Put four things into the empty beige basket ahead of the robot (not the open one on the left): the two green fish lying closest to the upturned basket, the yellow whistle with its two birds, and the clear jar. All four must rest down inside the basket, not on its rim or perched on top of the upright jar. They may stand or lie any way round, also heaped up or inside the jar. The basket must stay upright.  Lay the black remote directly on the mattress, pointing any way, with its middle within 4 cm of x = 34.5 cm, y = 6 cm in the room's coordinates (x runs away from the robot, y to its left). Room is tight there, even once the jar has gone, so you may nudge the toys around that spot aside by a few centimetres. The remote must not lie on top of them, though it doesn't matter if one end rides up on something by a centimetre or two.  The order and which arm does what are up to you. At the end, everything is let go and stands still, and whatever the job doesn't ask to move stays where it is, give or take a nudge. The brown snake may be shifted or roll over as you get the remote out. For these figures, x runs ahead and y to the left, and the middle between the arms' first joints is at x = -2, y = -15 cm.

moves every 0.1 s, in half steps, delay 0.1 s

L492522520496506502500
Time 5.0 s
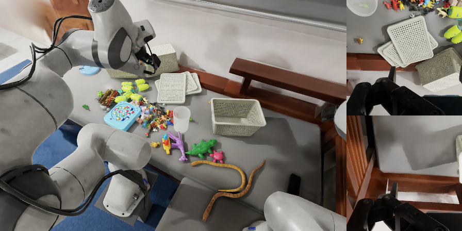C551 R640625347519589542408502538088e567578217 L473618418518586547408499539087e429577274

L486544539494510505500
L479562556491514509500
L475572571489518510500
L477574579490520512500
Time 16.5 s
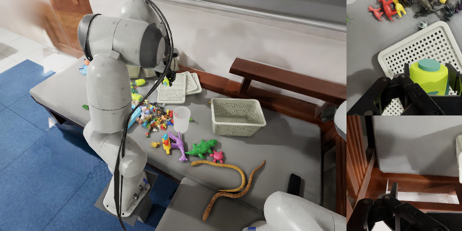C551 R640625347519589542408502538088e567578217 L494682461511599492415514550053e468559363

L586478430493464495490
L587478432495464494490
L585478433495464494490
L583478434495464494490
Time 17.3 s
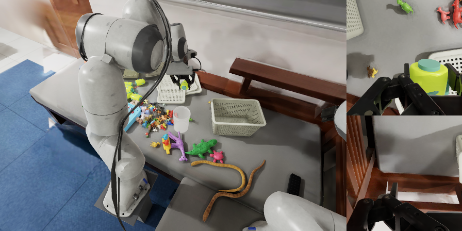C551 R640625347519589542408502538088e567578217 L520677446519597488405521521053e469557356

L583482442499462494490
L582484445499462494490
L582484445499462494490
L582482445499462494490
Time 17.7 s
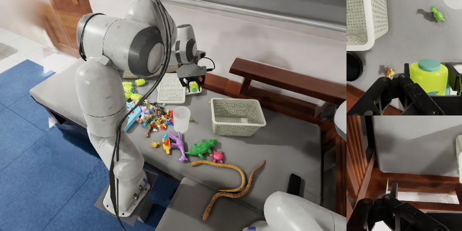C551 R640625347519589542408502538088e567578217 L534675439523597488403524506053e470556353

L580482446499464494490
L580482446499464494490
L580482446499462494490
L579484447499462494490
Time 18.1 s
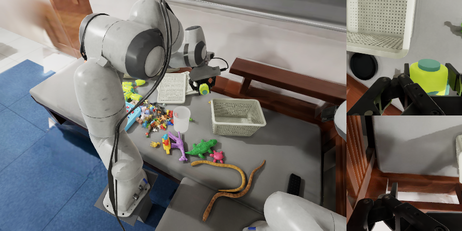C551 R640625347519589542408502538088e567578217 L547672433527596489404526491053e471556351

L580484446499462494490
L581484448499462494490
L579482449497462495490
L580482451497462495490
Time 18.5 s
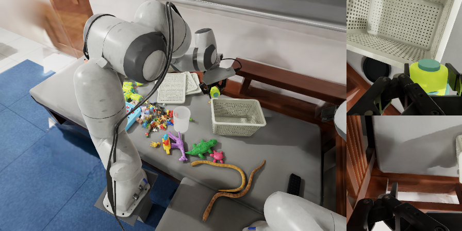C551 R640625347519589542408502538088e567578217 L560671425531595490407527475053e473556349

L581482452499462494490
L584482458499462494490
L585492459499464494490
L587502463499466494490
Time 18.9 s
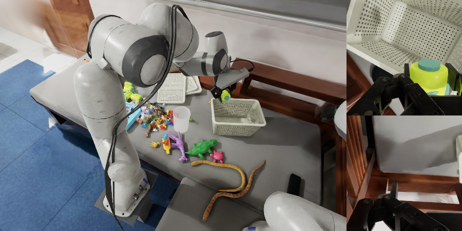C551 R640625347519589542408502538088e567578217 L572668418534594492412528461053e475556348

L584526471500474496490
L583546478503480496490
L574568487504486498490
L567582495504490498490
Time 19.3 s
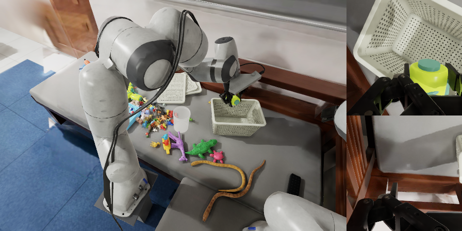C551 R640625347519589542408502538088e567578217 L582672412536593493416529454053e481558348

L559590502504492498490
L553594507506492499490
L549592509508494498490
L547592510508496498490
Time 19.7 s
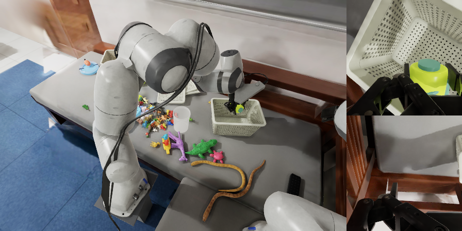C551 R640625347519589542408502538088e567578217 L589686410535593493417528451053e490564352

L547592510507498496490
L546588511507498496490
L536564513507498496490
L530554516508498498490
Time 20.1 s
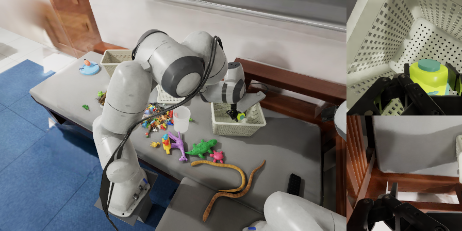C551 R640625347519589542408502538088e567578217 L594698410535593493417528451053e497570355

L528544515507498496490
L525538514507498496490
L522536513507498496490
L515526512508498498490
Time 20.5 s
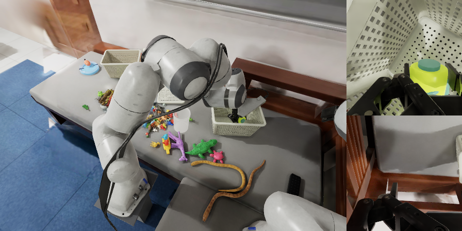C551 R640625347519589542408502538088e567578217 L597706410535593493417527451053e502575358

L515520512508498498490
L514516511509498495490
L514516511509498495490
L512518510507498496490
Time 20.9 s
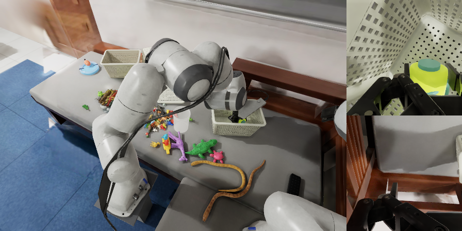C551 R640625347519589542408502538088e567578217 L599709410536593493418528451053e505577359

L510518511508498498490
L510514511508498498490
L510512511508498498490
L509508509508498498490
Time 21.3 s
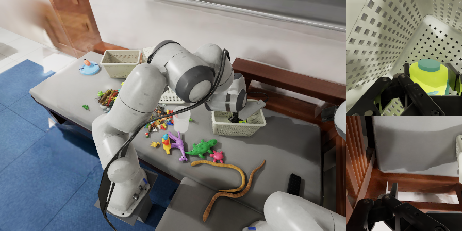C551 R640625347519589542408502538088e567578217 L600711410535593493418527450053e506579360

L507504510508498498490
L505502511508498498490
L505500509508498498490
L503500510508498498514
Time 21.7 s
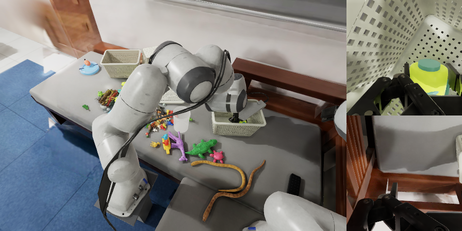C551 R640625347519589542408502538088e567578217 L600712410535593493418527451053e506580360

L503500510508498498509
L503500510508498498509
L503500510508498498500
L502500508508498498500
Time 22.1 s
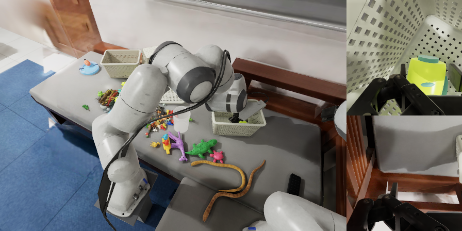C551 R640625347519589542408502538088e567578217 L600712411536593494418528451062e506580360

L500502504508500498500
L500502500
hold
hold
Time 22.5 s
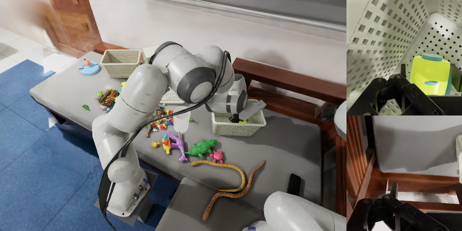C551 R640625347519589542408502538088e567578217 L601712411536593495418530451062e507580360

L496500500
L496500500
L495500498
L494500496
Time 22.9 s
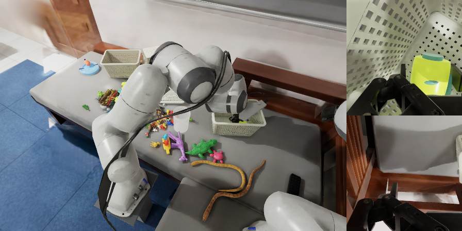C551 R640625347519589542408502538088e567578217 L601712412537593496418530451062e507580360

L496500496
L496500496
L496500496
L496500496
L496500496
L496500496
L494500496
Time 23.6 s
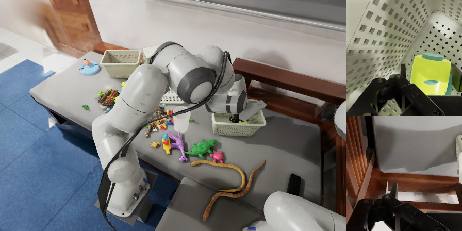C551 R640625347519589542408502538088e567578217 L601712412537593497418531451062e507580360

L494500496
L494500496
L494500496
L494500496
L482472496
L470442499
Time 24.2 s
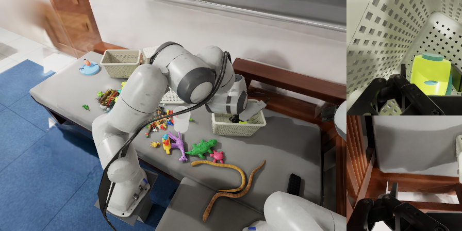C551 R640625347519589542408502538088e567578217 L601712411537593497418531452062e506579359

L453398504
L440358506
L425338507
L436372498494498501500
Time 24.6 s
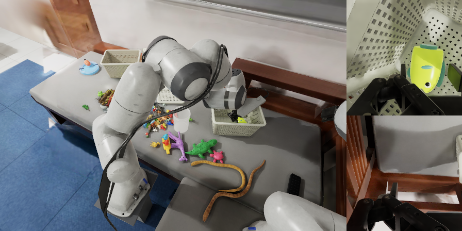C551 R640625347519589542408502538088e567578217 L596698414537593499418533453062e499572356

L429376498493498504500
L419388503495498507500
L408384513498498510500
L399392522499498512500
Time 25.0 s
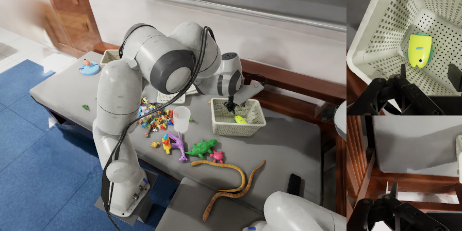C551 R640625347519589542408502538088e567578217 L586682416536593498417532454062e487562351

L396404525501498511500
L396432530501498511500
L398456533501498511500
L401482539501498511505
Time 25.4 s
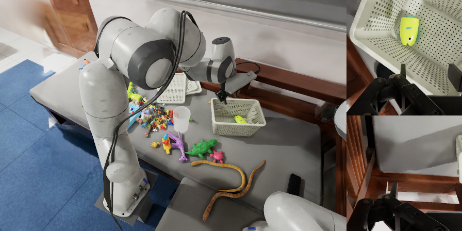C551 R640625347519589542408502538088e567578217 L574671420533594500416530455062e478557348

L404496544501498511505
L407504547501500511500
L409506550501502511500
L410504552501504511500
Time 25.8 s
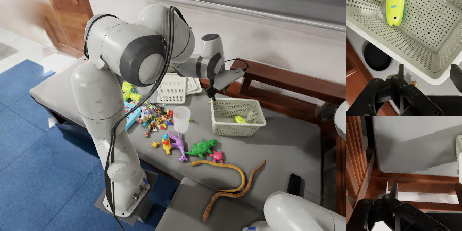C551 R640625347519589542408502538088e567578217 L561672427529596502416527454067e473555348

L410504552503504510500
L410502552503504510500
L410502552503504510500
L412502551503504510500
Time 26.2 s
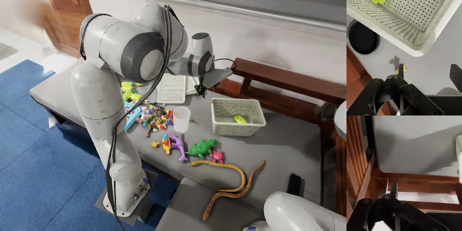C551 R640625347519589542408502538088e567578217 L547675435525597504414524455067e471555349

L410502552503504510505
L410502552503504510505
L411504554503504510500
L411506554503504510500
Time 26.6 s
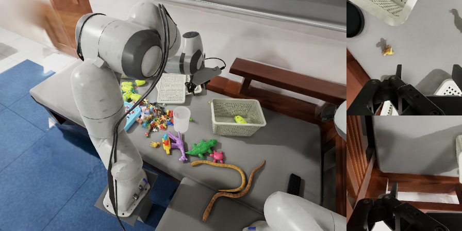C551 R640625347519589542408502538088e567578217 L534677443521598506412521457072e469555351

L412508556504504512500
L413510558504504512500
L413512562505504511500
L413514564505502511500
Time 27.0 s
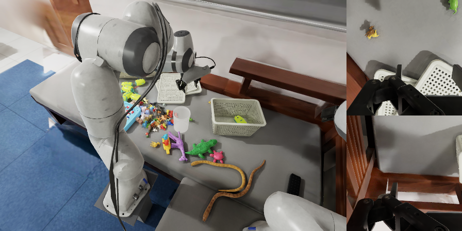C551 R640625347519589542408502538088e567578217 L521679449517598508411519458072e467555353

L414514566505502511500
L413516568505502511505
L413514573507504510505
L415514576508504512500
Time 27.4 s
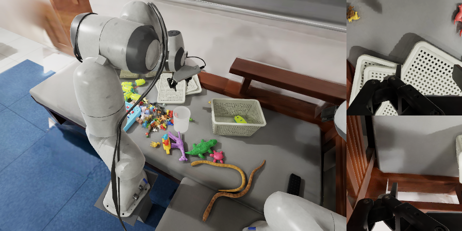C551 R640625347519589542408502538088e567578217 L509682455514599509410516459077e467556355

L414514579508502512500
L415514581508502512500
L417514580506502513500
L415516581506502513500
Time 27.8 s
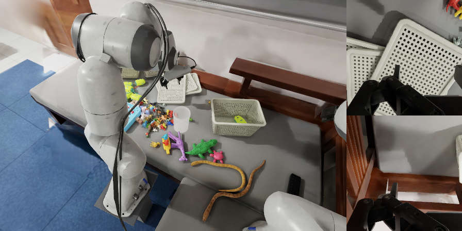C551 R640625347519589542408502538088e567578217 L496685462510599511409514460077e467557359

L414516583506504513500
L414516583508504512500
L412516583508502512506
L412516583505502511506
